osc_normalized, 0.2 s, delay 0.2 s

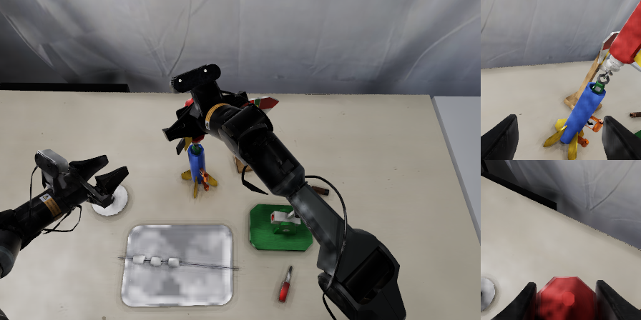R 427 55 344, 65 42 -64, 54 -84 -1, 42. L 357 228 235, 72 -65 -26, -57 -76 33, 60. Camera -4 -3 926, 48 -5 -88, -2 -100 4

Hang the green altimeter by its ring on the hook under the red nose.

[0.008, 0.009, -0.039, -0.006, 0.020, 0.002, 1.00, 0.000, 0.000, 0.000, 0.000, 0.000, 0.000, -0.23]
